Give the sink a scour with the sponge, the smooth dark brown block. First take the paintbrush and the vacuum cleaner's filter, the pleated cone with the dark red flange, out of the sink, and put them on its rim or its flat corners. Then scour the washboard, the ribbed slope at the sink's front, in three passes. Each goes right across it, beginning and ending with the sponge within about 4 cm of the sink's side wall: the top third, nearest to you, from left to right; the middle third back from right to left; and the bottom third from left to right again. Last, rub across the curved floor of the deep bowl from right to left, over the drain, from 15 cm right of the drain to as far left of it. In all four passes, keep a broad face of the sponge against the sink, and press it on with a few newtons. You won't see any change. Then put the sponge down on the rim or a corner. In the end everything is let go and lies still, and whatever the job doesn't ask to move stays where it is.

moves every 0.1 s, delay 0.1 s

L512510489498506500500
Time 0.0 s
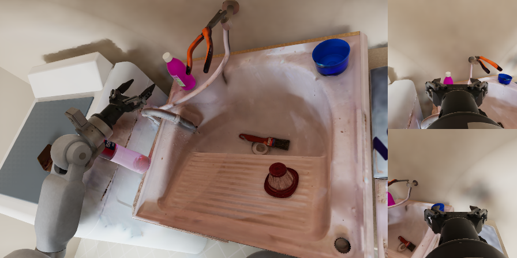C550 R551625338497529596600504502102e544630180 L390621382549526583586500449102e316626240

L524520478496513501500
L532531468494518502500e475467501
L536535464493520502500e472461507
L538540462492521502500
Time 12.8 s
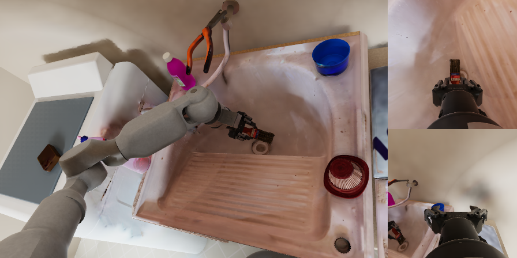C550 R551625338497529596600504502102e544630180 L448704359527596512444525421039e350610311

L473447480505514499490e457476487
L469451478504515499490e456477482
L464456476503515500490
L461461475502515501490
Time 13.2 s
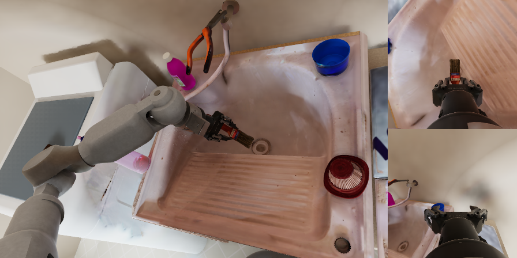C550 R551625338497529596600504502102e544630180 L435684351529595512430530435039e332599305

L457468472500516502490
L453475471499517503490
L450483469497517504490
L449489469496516505490
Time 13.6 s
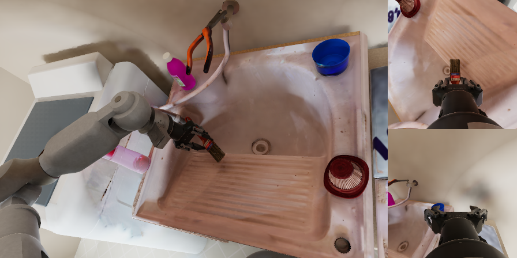C550 R551625338497529596600504502102e544630180 L416673340528596505416527453039e317588295

L448495469495516506490
L448498468495516507490
L447501468494516509490
L448502467494517510490
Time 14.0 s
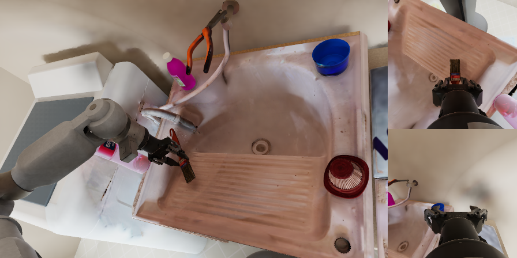C550 R551625338497529596600504502102e544630180 L394671327518598492405515473039e308580284

L448500468494517511490
L447498467493517512490
L451493470494516513490
L454490472496515511490
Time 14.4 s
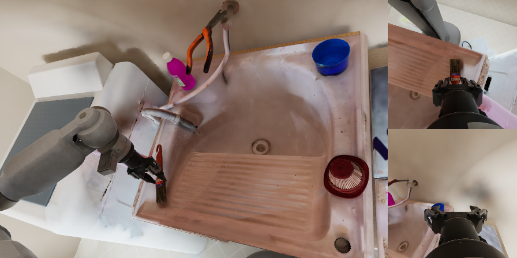C550 R551625338497529596600504502102e544630180 L372671314498598481400497497039e304575277

L476492484497509507490
L482492488497506508490e503472508
L480488488497508509490e506466512
L479489490498506508490e504470506
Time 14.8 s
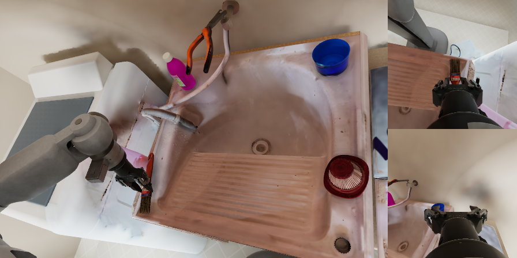C550 R551625338497529596600504502102e544630180 L363669308487597478401489509039e302570274

L481490492498504506490e502476502
L486493494499502504490e500485499
L495497497
hold
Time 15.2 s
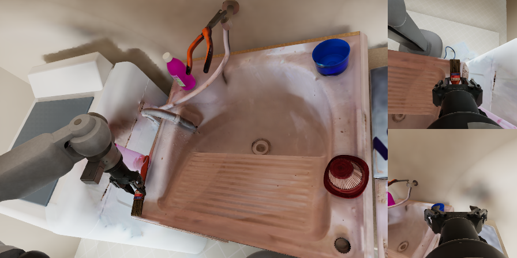C550 R551625338497529596600504502102e544630180 L358666306481595477402483513039e303563276

hold
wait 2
L500505501500500505490
L499510502500500511490
L497513500499501510490
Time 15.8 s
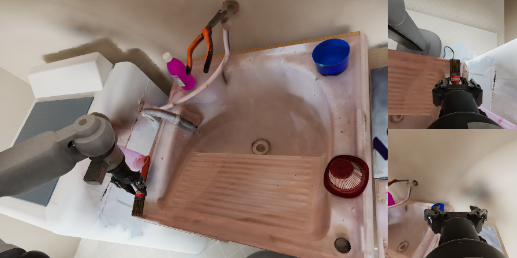C550 R551625338497529596600504502102e544630180 L359667306476594478403478513039e306559280

L498513499499501506490e528474532
L499512500e522477522
L497510501
L497506500500499501528
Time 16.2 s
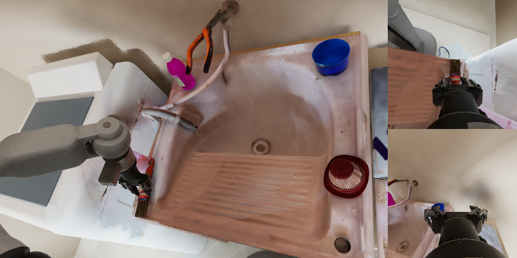C550 R551625338497529596600504502102e544630180 L359672306469592477405472514039e316548293

L498502499500500501528e503497503
L499500500500500500525
L500500500500500500508
hold
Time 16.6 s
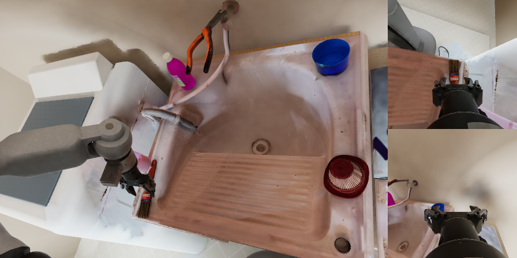C550 R551625338497529596600504502102e544630180 L358673306468592478405471514065e317547294

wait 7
L504487505501498500500
L508474510502497499500
L515475528506489496500
L519484537508482494500e507480498
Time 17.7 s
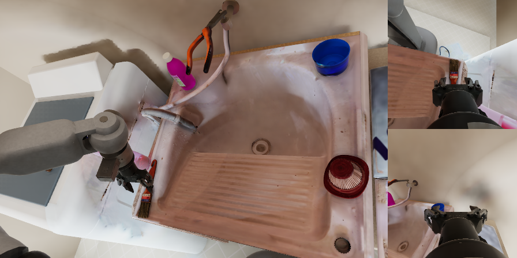C550 R551625338497529596600504502102e544630180 L360667309471593477404472509065e317545293

L520489544509476492500e507482500
L520489544509475492500
L521491543508474490500
L523491542508474488500
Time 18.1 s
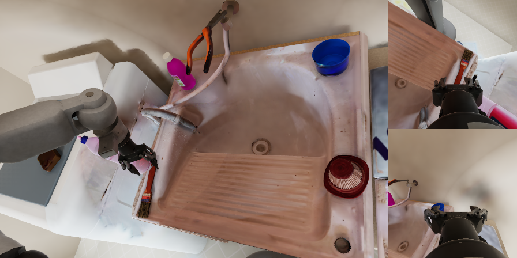C550 R551625338497529596600504502102e544630180 L370663325489598482405484474065e318541292

L521491540506474488500
L522491538505475487500
L520492537505475487505
L518493534504475486505
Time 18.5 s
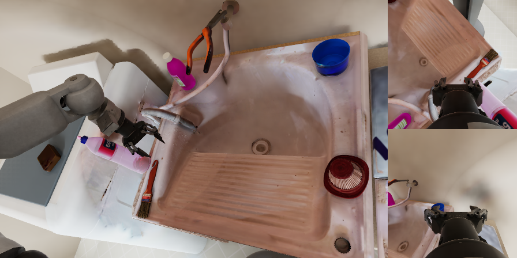C550 R551625338497529596600504502102e544630180 L380659341512599490420504440066e315544289

L517493532503476485507e486522489
L515493531502476485500e486524489
L512494528501475485505
L510494527501476485500
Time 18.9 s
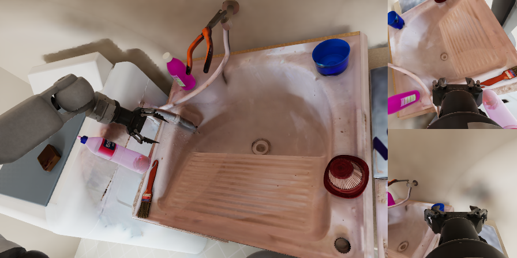C550 R551625338497529596600504502102e544630180 L387656354535594503449521417073e310552285

L507495524501476485505
L505494523501476485500
L502494520501476485506
L501493518501476485500
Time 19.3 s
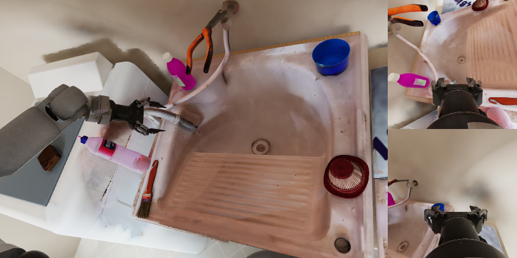C550 R551625338497529596600504502102e544630180 L390653364550584520487530406078e304561278

L499490515501476485506
L497486515502477485500
L494482514503477485506
L491479513503476486500
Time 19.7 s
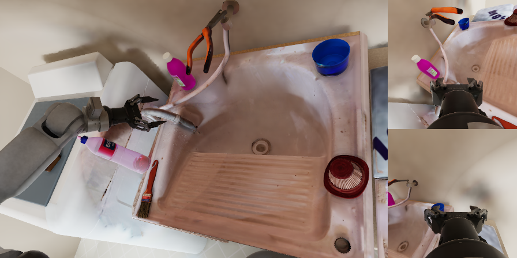C550 R551625338497529596600504502102e544630180 L388649372556572542528531409085e300573266

L489473511504476486506
L487469511505476487505e497521466
L481466510505475488507e498513468
L476465507504475489505
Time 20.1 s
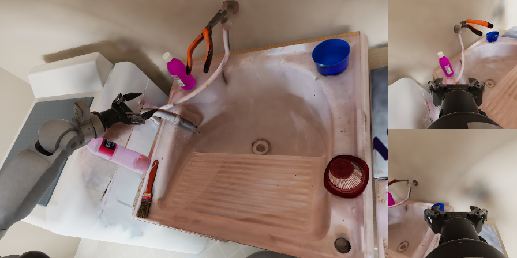C550 R551625338497529596600504502102e544630180 L380639378548558565565527429091e298586251

L469464505503475489506
L466461505504475490500
L459462503503474491506e501504480
L455465500502474492500e498493485
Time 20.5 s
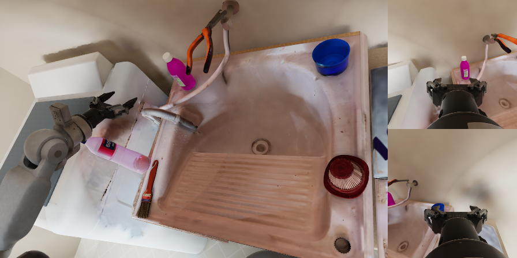C550 R551625338497529596600504502102e544630180 L365625381527550583590517460098e300595240

L447471496500474494500
L442477491498474493500
L439482488496474493500e498492491
L437487485495474494500e496483493
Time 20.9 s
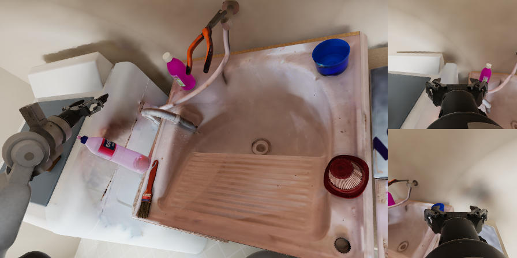C550 R551625338497529596600504502102e544630180 L342615378498550586600506498101e300595235

L436494481493476494500
L436498478491476494500
L436503473490476493500e496481493
L440504471490478493500e495473492
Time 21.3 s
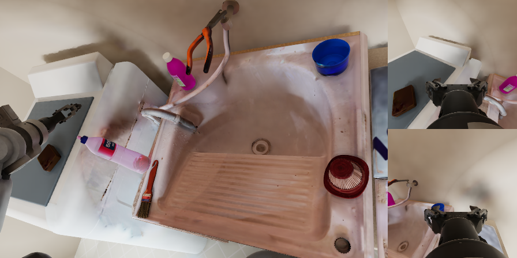C550 R551625338497529596600504502102e544630180 L316614369475562574594499533101e299591233

L440508465488478493500
L442510462487478492500
L448510461487479492500e497475493
L453510461488480492500e497468491
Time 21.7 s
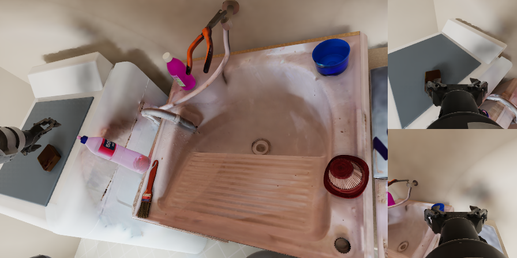C550 R551625338497529596600504502102e544630180 L294618353463577552579497561101e297583231

L462507466490484494500
L469506471492487494500
L483503484496492497500e500485496
L492500495499497499500e500487496
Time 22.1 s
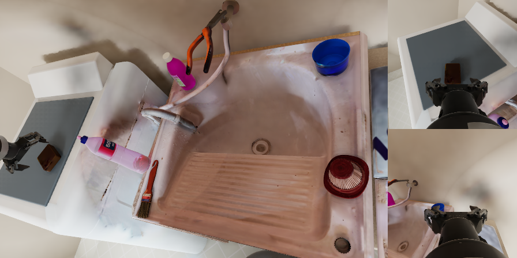C550 R551625338497529596600504502102e544630180 L281621341462586533565500576101e297576229

hold
hold
hold
hold
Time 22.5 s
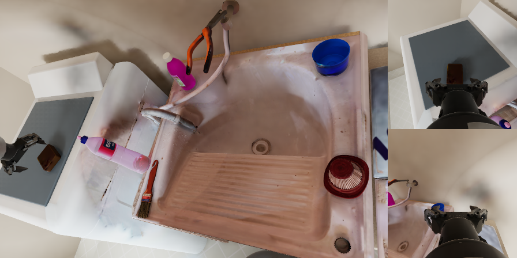C550 R551625338497529596600504502102e544630180 L280621340462587532564500577101e297572228

L495512504500501500500
L491524508499502500500
L489529506e500481502
L490525507e500476503
L490518505
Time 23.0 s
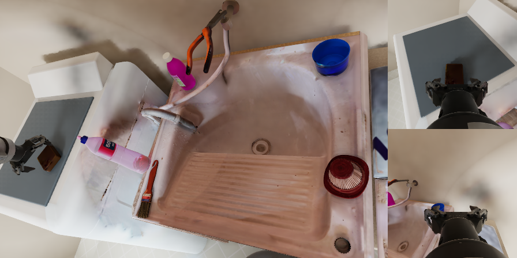C550 R551625338497529596600504502102e544630180 L277629343463587532566500575101e297569229

L492514505
L496508502500500500460
L498504500500500500460e500493501
L499501500500500500460e500493501
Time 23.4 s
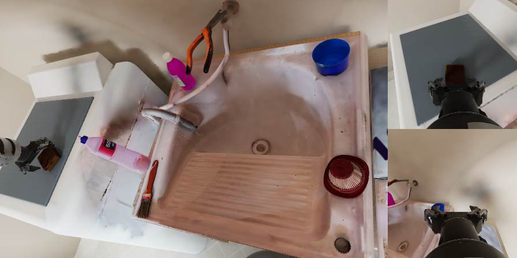C550 R551625338497529596600504502102e544630180 L274634344463587532566500575082e296566230

L499500500500499500460
L500500500500499500460
L500500500500500500460
L501500500500500500460
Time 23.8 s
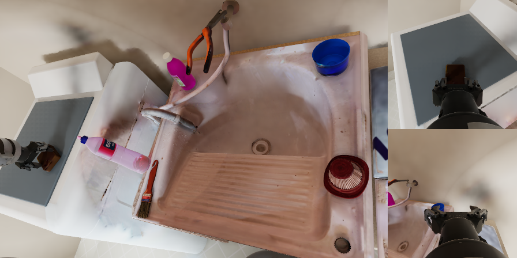C550 R551625338497529596600504502102e544630180 L274634344462587532565500576060e297565230

L501500500500500500460
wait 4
L504484501
L507468502501501500490
L525467521506507498490e501488501
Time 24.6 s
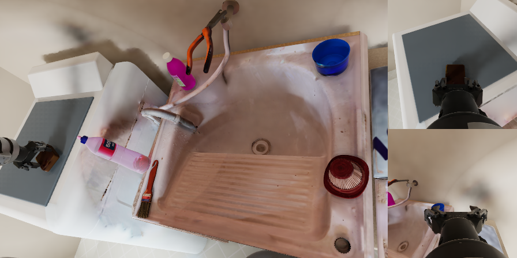C550 R551625338497529596600504502102e544630180 L275630344463587531565501576060e297565230

L540475534510510495490e500487505
L550483535509512495490
L552487534509512495490
L557490532508513495490
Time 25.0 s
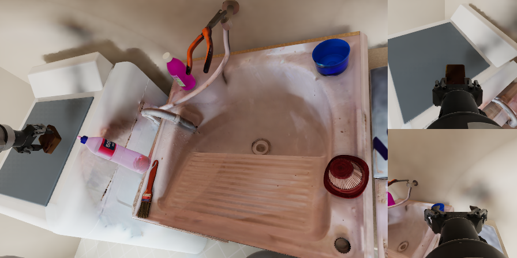C550 R551625338497529596600504502102e544630180 L291621356473585546575488565060e296562232

L556492529507513495490e499496513
L559495525506513496490e500494515
L558498521505513497490
L563501517503514497490
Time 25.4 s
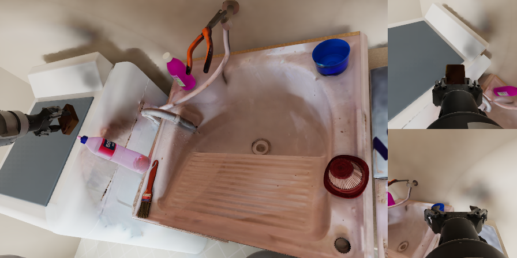C550 R551625338497529596600504502102e544630180 L314618368488581558584477549060e296562238

L562504514502513497490
L563507509502513497490e501498521
L563510505501514498490e502498521
L562515499499514499490
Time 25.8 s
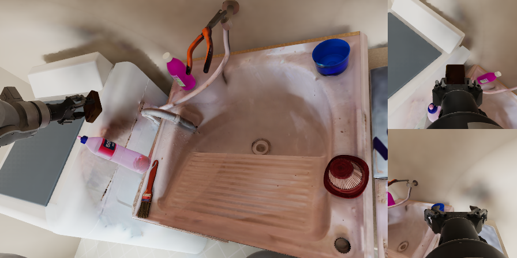C550 R551625338497529596600504502102e544630180 L340621373503579561590472532060e296563246

L561518495498514499490
L558523489496514500490
L555529483495514501490
L550533477494513503490
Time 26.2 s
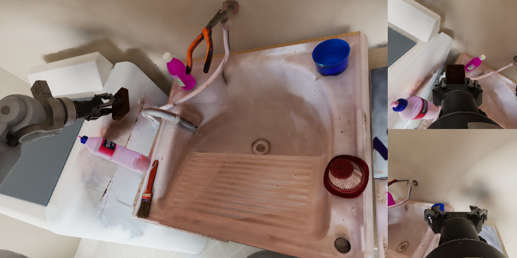C550 R551625338497529596600504502102e544630180 L364629371515582556595472515060e297566256

L547536473493513503490
L540539468492512504490
L533541463491511505490
L526542458490511506490
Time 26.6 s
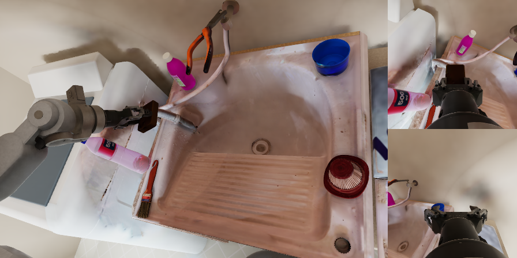C550 R551625338497529596600504502102e544630180 L381643360520588544597477501060e299569266

L521543456490511506490
L512542453489510507490
L506542450489509508490
L499539449489508508490
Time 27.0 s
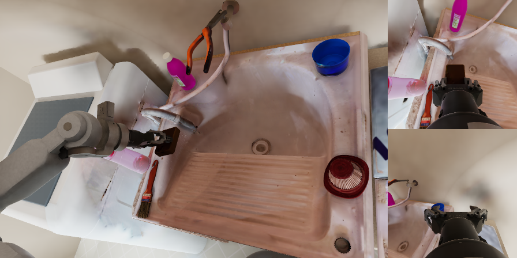C550 R551625338497529596600504502102e544630180 L388660342516595528599486490060e301572272

L495537447489508508490
L490531449489507508490
L488528450490507508490
L489519459492506506490
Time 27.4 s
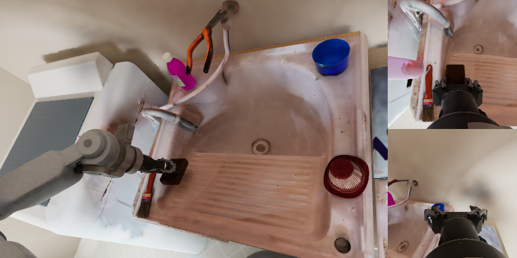C550 R551625338497529596600504502102e544630180 L386674321507599512598495482060e302574274

L491512466494506505490
L495505483497503503490
L498502494
hold
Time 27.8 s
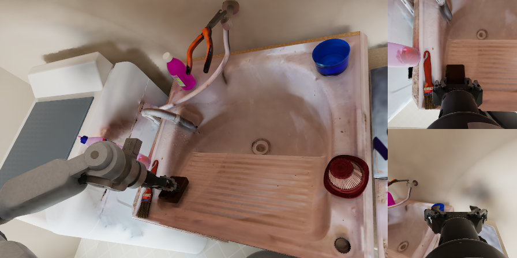C550 R551625338497529596600504502102e544630180 L383679310502600505597499476060e302575274

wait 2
L499508498
L499516495
L498517492
L498513493
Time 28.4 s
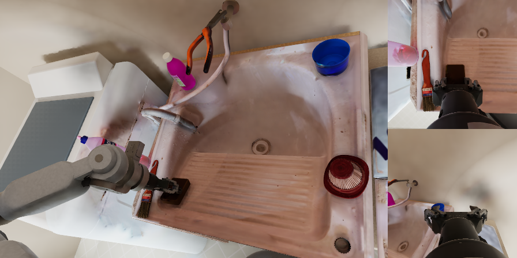C550 R551625338497529596600504502102e544630180 L383682309502600505597500476060e302575274

L499509495
L499507495
L499505496
L498504495
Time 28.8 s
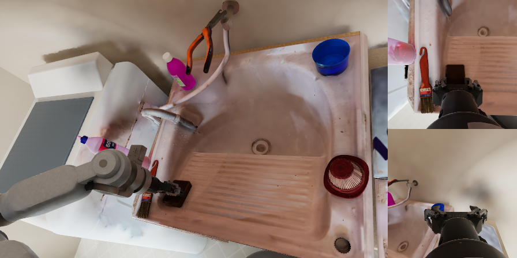C550 R551625338497529596600504502102e544630180 L383685309502600505597500476060e303576274

L498503496
L499503496
L499503496
L499503496
L499502496
L499502497
L499502497
L499502497
L499501497
L499501497
L499501497
L499501497
L499501497
L499501497
L499501497
L517500493499503499490
L535500488499506498490
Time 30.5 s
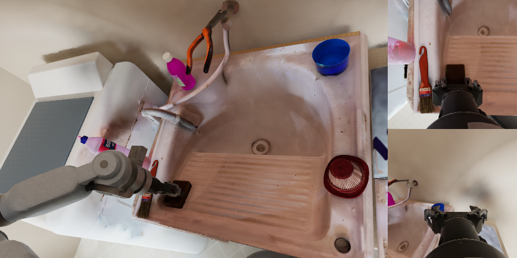C550 R551625338497529596600504502102e544630180 L383686308501600505597500476060e303577276

L551499482498508495490
L553499479497508495490
L553499478497508496490
L553499478497508496490
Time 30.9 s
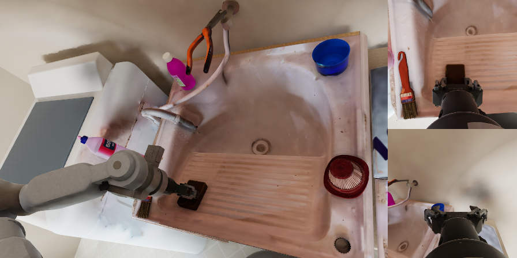C550 R551625338497529596600504502102e544630180 L399686305504600505595498467060e310586286

L551499478497508496490
L549500478498508496490
L548500479498508497490
L548500480497508497490
